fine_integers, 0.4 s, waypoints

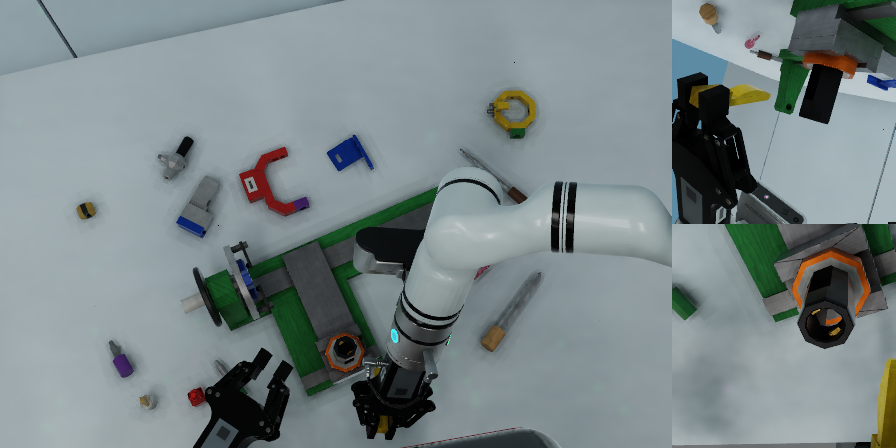R 133 -9 108, -45 33 -83, -30 -93 -21, 14. L 222 90 165, 68 -73 0, 70 65 -30, 21. Camera 112 49 1063, 26 -7 -96, -26 -97 0
13302,-890,10833,-27446,3456,7279,1375,22213,8977,16494,4184,15843,-8781,2125

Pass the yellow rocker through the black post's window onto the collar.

13119,-881,8028,-30237,-500,5169,0,22134,8782,16431,4215,15863,-8775,2177
